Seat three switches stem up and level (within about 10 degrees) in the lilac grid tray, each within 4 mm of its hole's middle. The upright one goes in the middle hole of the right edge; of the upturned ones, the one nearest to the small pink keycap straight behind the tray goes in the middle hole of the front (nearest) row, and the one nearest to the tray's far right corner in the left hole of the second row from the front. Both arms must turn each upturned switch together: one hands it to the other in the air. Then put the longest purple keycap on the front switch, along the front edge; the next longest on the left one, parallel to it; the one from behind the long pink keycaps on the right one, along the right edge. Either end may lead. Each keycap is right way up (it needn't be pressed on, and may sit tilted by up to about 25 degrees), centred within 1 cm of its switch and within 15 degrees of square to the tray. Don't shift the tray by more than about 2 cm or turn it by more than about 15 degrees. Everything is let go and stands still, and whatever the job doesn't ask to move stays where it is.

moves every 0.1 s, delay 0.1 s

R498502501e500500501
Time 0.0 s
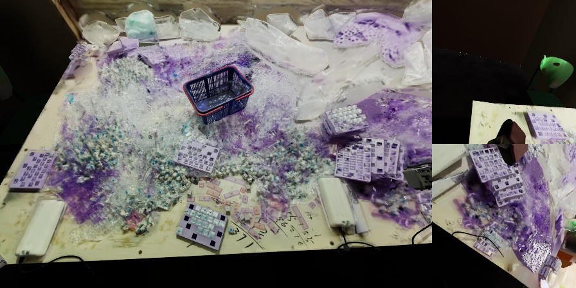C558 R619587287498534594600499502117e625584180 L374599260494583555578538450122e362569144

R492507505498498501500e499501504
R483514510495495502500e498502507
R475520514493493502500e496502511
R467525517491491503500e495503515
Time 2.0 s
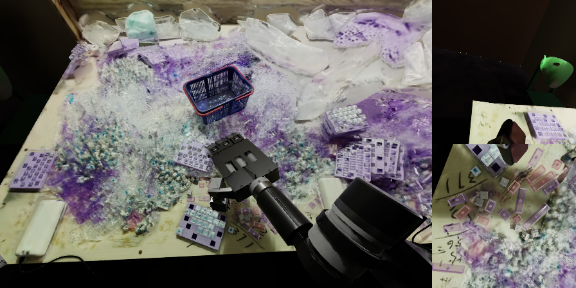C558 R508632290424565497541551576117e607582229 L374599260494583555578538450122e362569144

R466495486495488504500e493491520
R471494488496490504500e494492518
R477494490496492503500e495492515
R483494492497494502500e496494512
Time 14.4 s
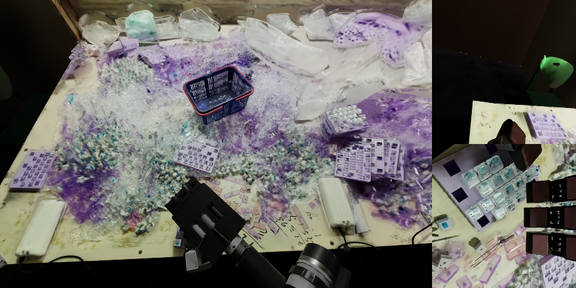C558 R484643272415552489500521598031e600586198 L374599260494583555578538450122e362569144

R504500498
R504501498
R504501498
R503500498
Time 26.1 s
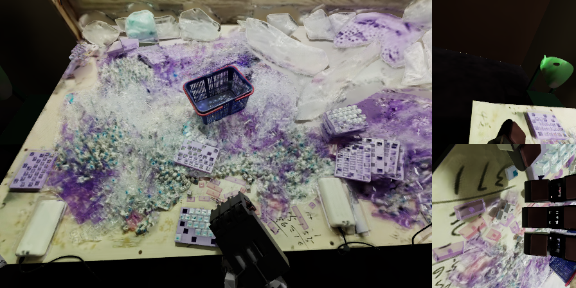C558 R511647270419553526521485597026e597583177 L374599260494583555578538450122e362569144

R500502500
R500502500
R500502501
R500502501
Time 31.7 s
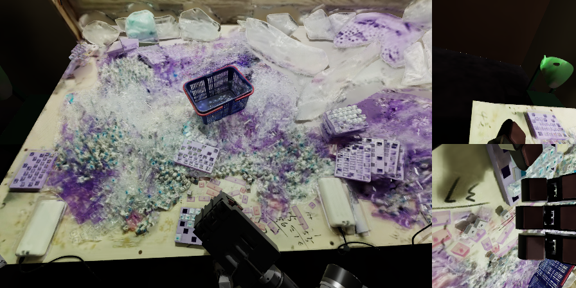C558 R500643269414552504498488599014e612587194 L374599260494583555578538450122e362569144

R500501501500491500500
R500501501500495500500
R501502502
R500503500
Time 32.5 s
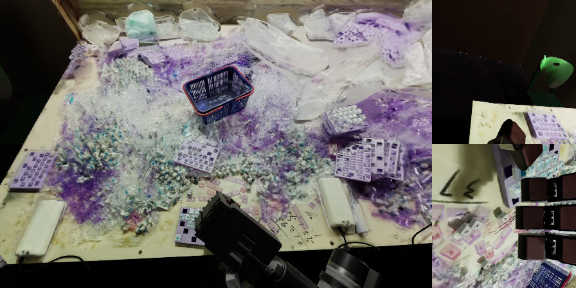C558 R500644269414551496488488598014e614587197 L374599260494583555578538450122e362569144

R500502500
hold
hold
hold
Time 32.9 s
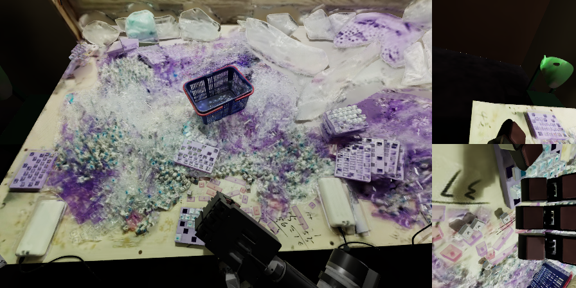C558 R500645269414551496488488599014e614587197 L374599260494583555578538450122e362569144

hold
R500500500500500500516
R500500500500500500516
hold
hold
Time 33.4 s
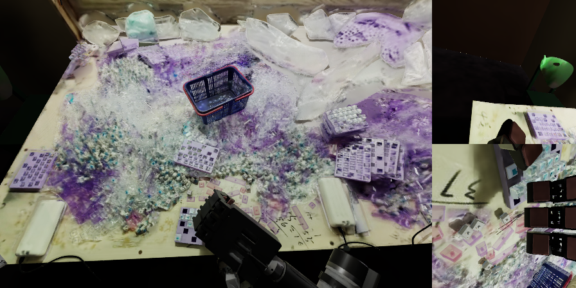C558 R500645269414551496488488599030e614587197 L374599260494583555578538450122e362569144

hold
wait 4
R500499500
R500499499
R500494499
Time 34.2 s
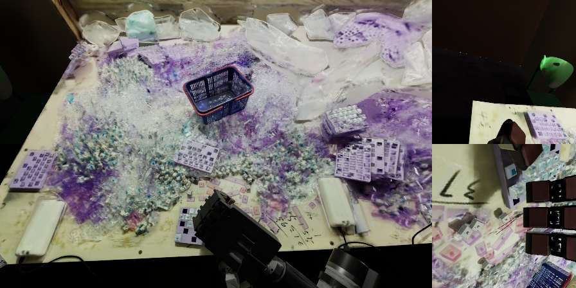C558 R500645269414551496488488599029e614587196 L374599260494583555578538450122e362569144

R500488500
R500486500
R500486500
R501492500e502500493
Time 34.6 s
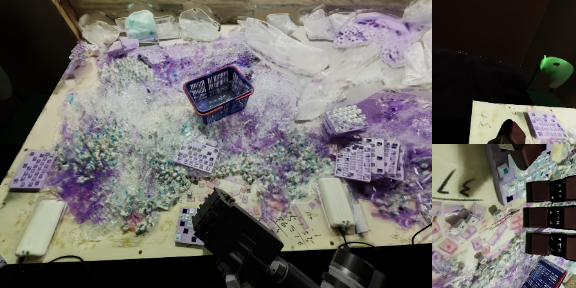C558 R500640269414551495488488599029e616587195 L374599260494583555578538450122e362569144

R501498499e499500494
hold
hold
hold
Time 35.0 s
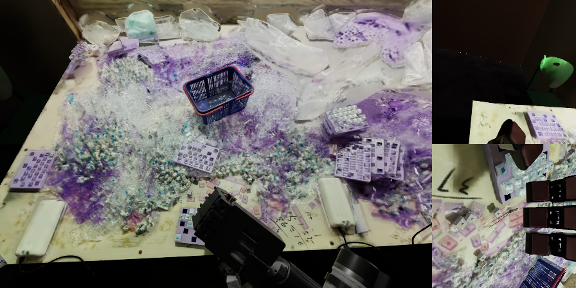C558 R501639269414551496488488599029e616587195 L374599260494583555578538450122e362569144

R505502513502500500500e497500505
R517509537507500500500e491500516
R525516547508498499500e487499524
R519515533504497499500e490499520
R509505514e496499508
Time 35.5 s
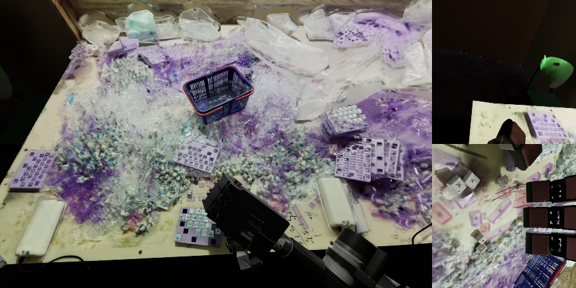C558 R507643282414551497485480597029e613587200 L374599260494583555578538450122e362569144

R502500503
R500500500
hold
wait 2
L500500500500500500460
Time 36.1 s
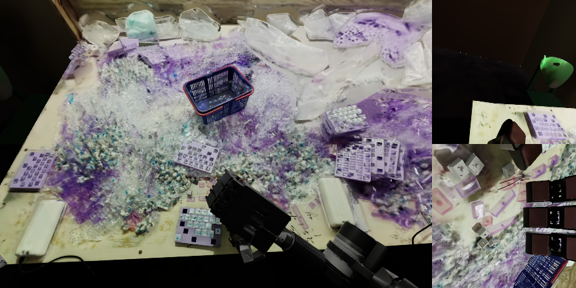C558 R508644284414552497484479597029e612587202 L374599260494583555578538450122e362569144

L500500500500500500460
L500500500500500500467
L500500500500500500463
hold
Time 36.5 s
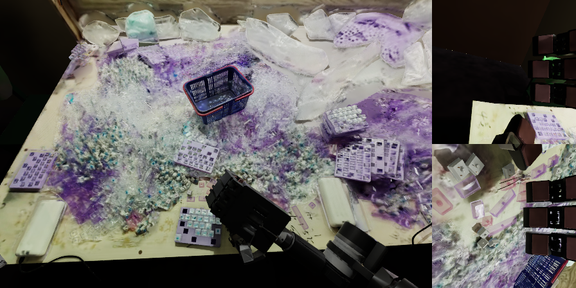C558 R508644284414552497484479597029e612587202 L374599260494583555578538450044e362569144

hold
hold
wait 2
L500500500500500500485
L500500500500500500485
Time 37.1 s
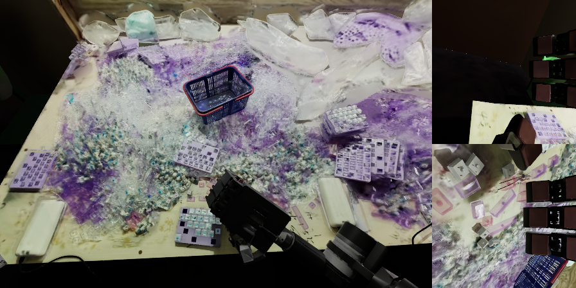C558 R508644284414552497484479597029e612587202 L374599260494583555578538450037e362569144

hold
hold
hold
hold
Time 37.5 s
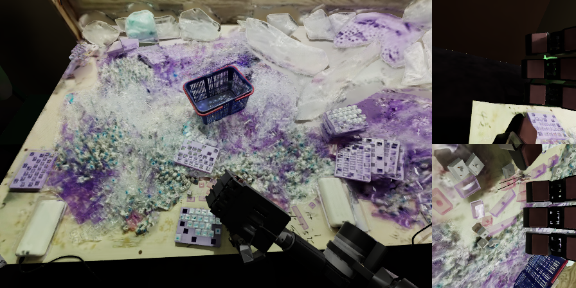C558 R508644284414552497484479597029e612587202 L374599260494583555578538450031e362569144

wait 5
L500502499500500499500e500500500
L498507498499499496500e499500500
L497513496498497493500e498500501
L496518493498495489500e497499501
L495523491498494486500e496498500
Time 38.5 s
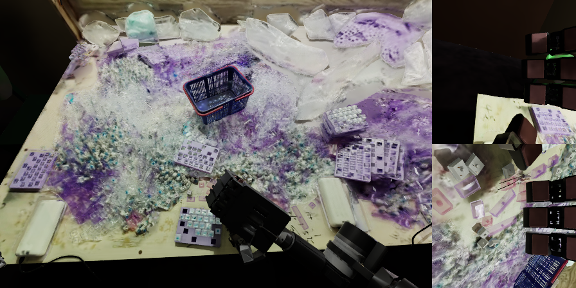C558 R508644284414552497484479597029e612587202 L373604258500584554583530452031e361568144

L495527489497492483500e494498501
L496530487497490481500e493498501
L497531485497489479500e493497501
L498533482497487477500e491496500
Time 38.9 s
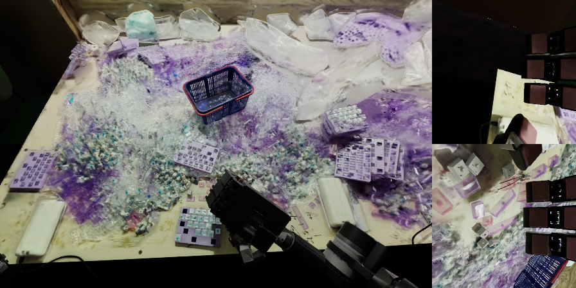C558 R508644284414552497484479597029e612587202 L372617253518584552593503464031e359567145

L499532481498485476500e491496501
L501530480498483475500e490495501
L503527478497481474500e490495501
L504524478498479474500e490495501
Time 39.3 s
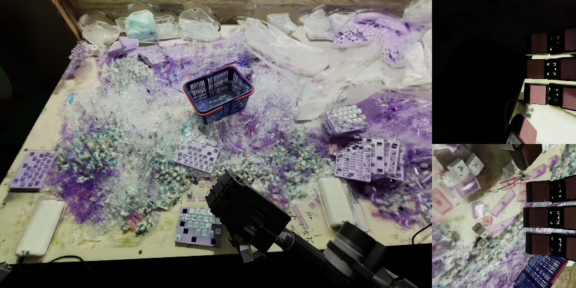C558 R508644284414552497484479597029e612587202 L373631244536574557593464489031e354566145

L504521479498476475500e490495502
L505517480498475476500e490496503
L505512482499474477500e489495502
L504509482498473479500e489494502
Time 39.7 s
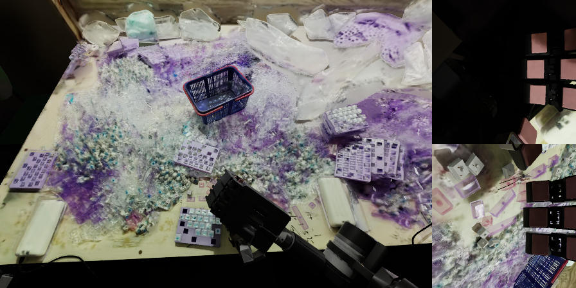C558 R508644284414552497484479597029e612587202 L376639235538559572568430521031e350563146

L503506482497472480500e489494503
L502503483497472481500e488493503
L501500484497472484500e489494503
L499498484496472486500e490494503
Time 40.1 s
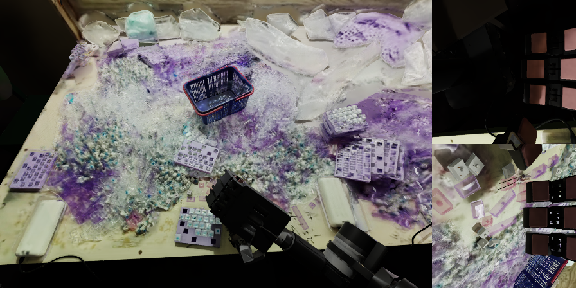C558 R508644284414552497484479597029e612587202 L378642227519551583528415546031e345560147

L498496485495472487500e490494503
L497494484495473489500e490494503
L496493485495475491500e490493502
L495493484494477493500e491494503
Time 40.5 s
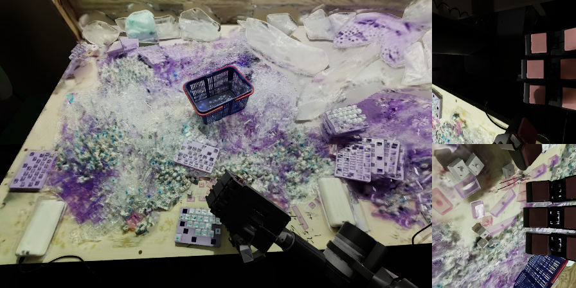C558 R508644284414552497484479597029e612587202 L377640221492556583488417555031e340558148

L496492485493478494500e492495503
L496491485493480495500e493495503
L495491486494483496500e492494501
L495491487495485497500e493494501
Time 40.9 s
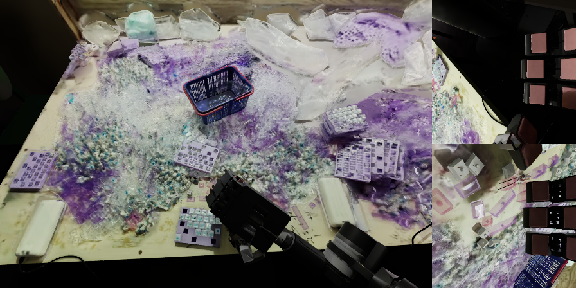C558 R508644284414552497484479597029e612587202 L375636214472565570462425554031e337556149

L496492488495487498500e494495501
L497493489495490498500e496497502
L497494492496492499500e497498501
L498496494497494500500e498499502
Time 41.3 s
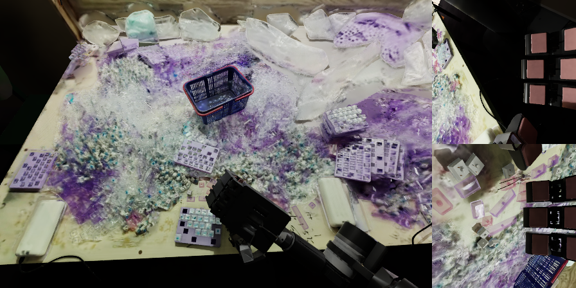C558 R508644284414552497484479597029e612587202 L374632208461571559450430551031e334554149

L499498497499497500500e498499501
Le499499500
hold
hold
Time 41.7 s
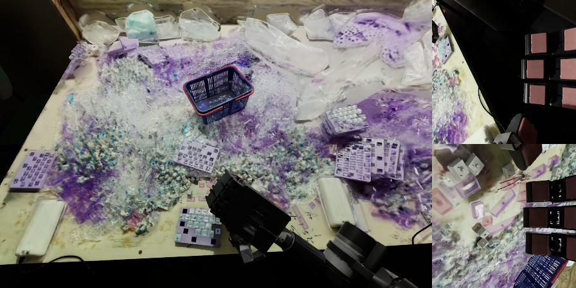C558 R508644284414552497484479597029e612587202 L373632207459572556448431550031e334554150

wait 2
L504501503500498499500e502502501
L513506509501494495500e507508502
L525512518502488491500e515514502
L536516527502481487500e523521505
L546518537502476482500e529526507
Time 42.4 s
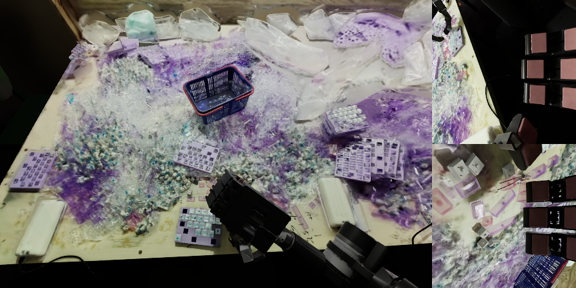C558 R508644284414552497484479597029e612587202 L381635213458575551434436540031e339558151

L554517545501471479500e536529510
L560515551499467477500e542531514
L565512557497464474500e548530517
L567509561494461472500e552528520
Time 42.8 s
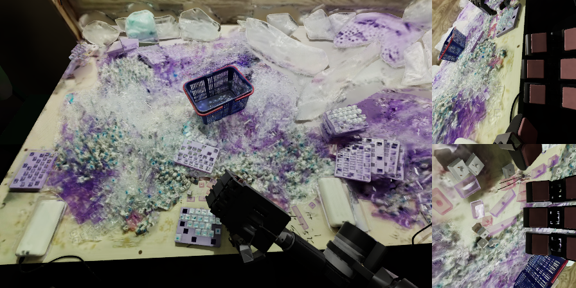C558 R508644284414552497484479597029e612587202 L405643235465588533407463499031e355571156

L568506561490460471500e555525523
L569503559486460469500e558521525
L570501555483461468500e559516526
L570500549479464469500e558511527
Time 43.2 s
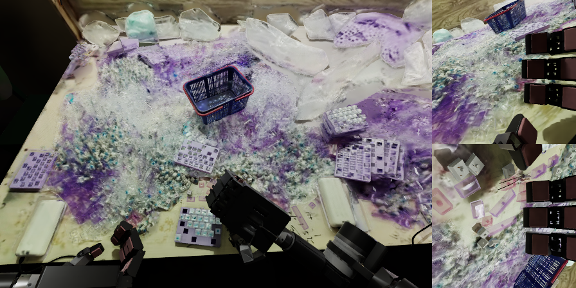C558 R508644284414552497484479597029e612587202 L434646262499600503418500443031e379581167

L570499541476468470500e556506528
L570497534475472471500e553501527
L568496525475477473500e549497524
L564495517476481476500e544494521
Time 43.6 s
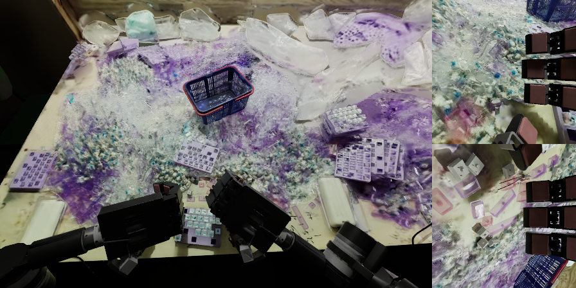C558 R508644284414552497484479597029e612587202 L464646279548585478456501410031e402583179

L558494511478485479500e537493517
L549493506482489483500e529493514
R498500498 L500500500500500500500
R496500498 L500500500500500500500
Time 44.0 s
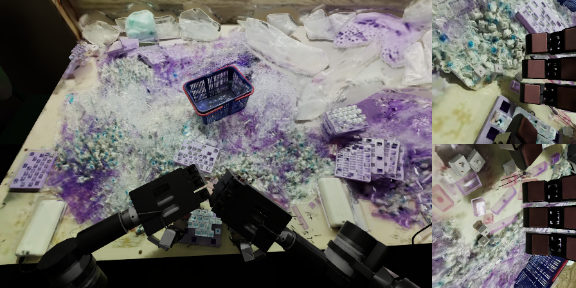C558 R509644285414552498485479597029e612587202 L481645283570565471472488405031e416581185

L510502498493496495500
hold
hold
hold
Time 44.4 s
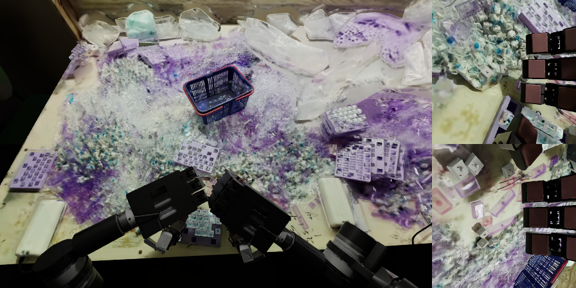C558 R508644284414552497485480597029e612587202 L481645283571563470473486405031e415581184

hold
L499499501499495498500
L499498502499490497500
L500498501500491498500
L500498501500493498500
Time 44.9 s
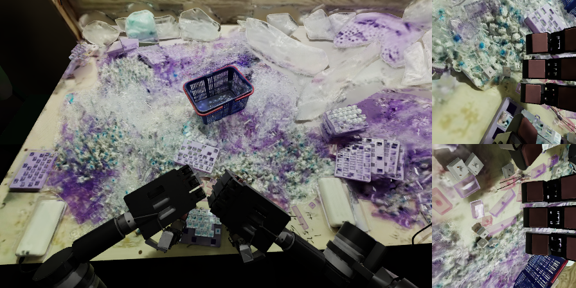C558 R508644284414552497485479597029e612587202 L480645283575562477481486403031e418579181

L500498501499493497500
L500498501499493497500
L500499500500494498500e503498492
L500499500500494499500e501498491
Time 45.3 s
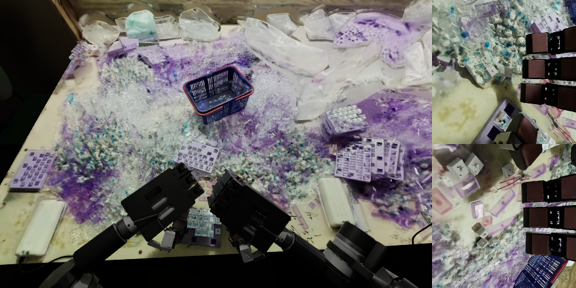C558 R508644284414552497485479597029e612587202 L480644284580559485491487401031e423577177

L500499500500494499500
L501498501500493498500
L500498501499493497500
L500499500499496498500
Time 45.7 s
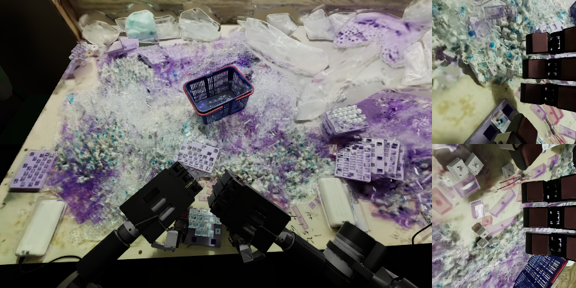C558 R508644284414552497485479597029e612587202 L480643285582557493501487401031e425575174

L500499500500496499500e499500496
L500499501500494498500e501498494
L501499500499494498500
L500498501499494498500
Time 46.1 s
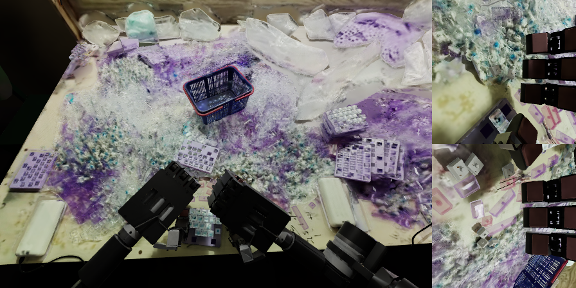C558 R508644284414552497485479597029e612587202 L479643285584555500509486401031e427574172

L500499501500496499500
R500500500500500500515 L501500500500499500517
R500500500500500500515 L501500499500500500517e495502499
Le495503499
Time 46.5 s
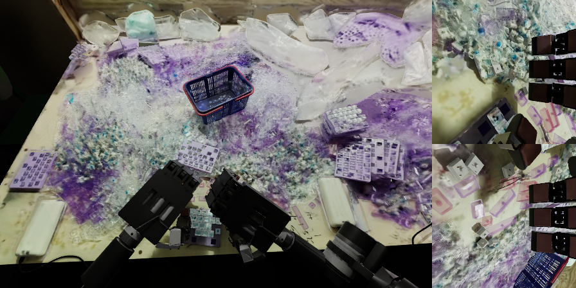C558 R508644284414552497485479597043e612587202 L479643285584554504513486402046e430572171

hold
hold
hold
hold
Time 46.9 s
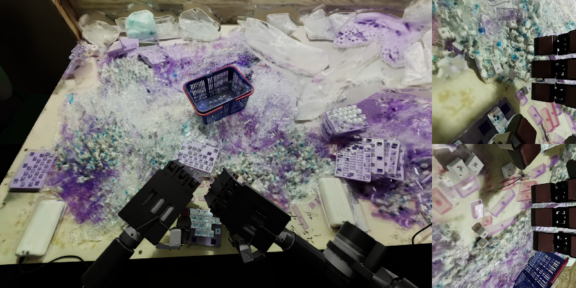C558 R508644284414552497485479597044e612587202 L479643285584554504513486402047e429573171

hold
hold
R500500500500500500484 L500500500500500500484
R500500500500500500484 L500500500500500500484
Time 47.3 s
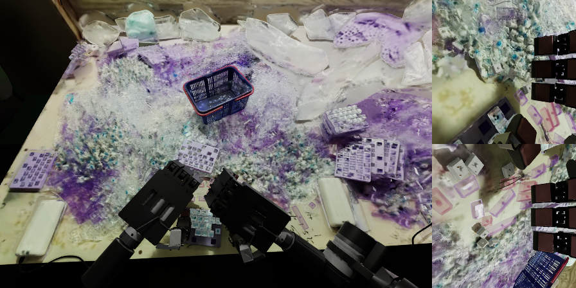C558 R508644284414552497485479597035e612587202 L479643285584554504513486402039e429573171

hold
hold
hold
hold
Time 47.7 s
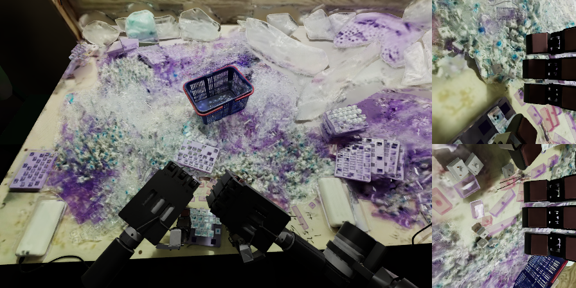C558 R508644284414552497485479597027e612587202 L479643285584554504513486402031e429573171

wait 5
L501500501
L502500501
L502501500
L502501501
L502501501e493504501
L502501501e492505500
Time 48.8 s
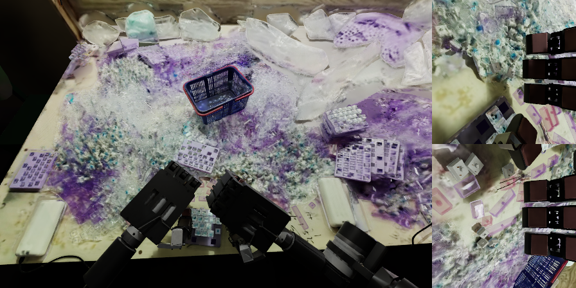C558 R508644284414552497485479597027e612587202 L480643285584554504513486402031e429573172

L503501500
L502501501
L502500501
hold
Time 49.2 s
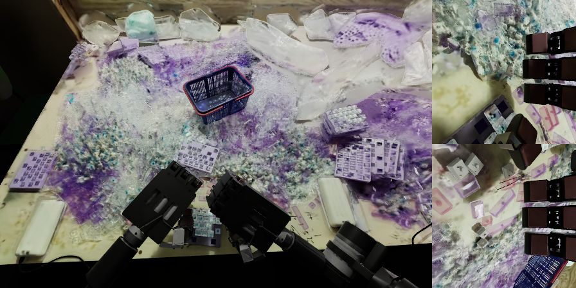C558 R508644284414552497485479597027e612587202 L481643286584554504513486402031e427574172

L502501500e494504500
L502501501e493504501
L503500501
L502501501
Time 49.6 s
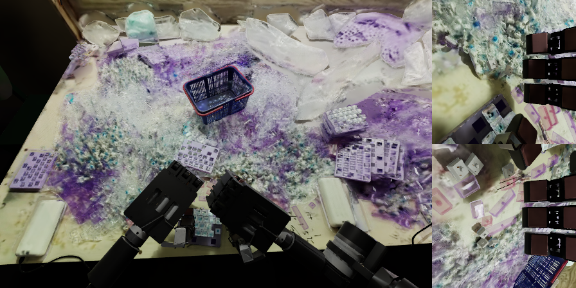C558 R508644284414552497485479597027e612587202 L482643286584554504513486402031e426575172

L502501500
L502501500
L503501501
L502500501e494504501
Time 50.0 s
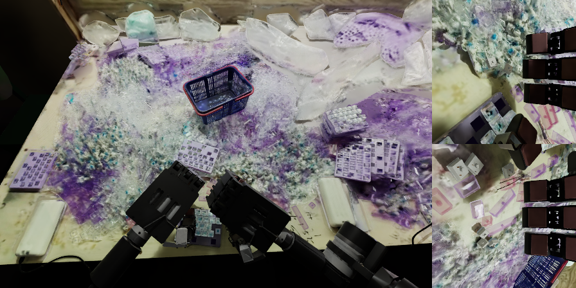C558 R508644284414552497485479597027e612587202 L483644286584554504513486402031e426575173

L501500501e492504501
L502501500
L502501500
L502501501
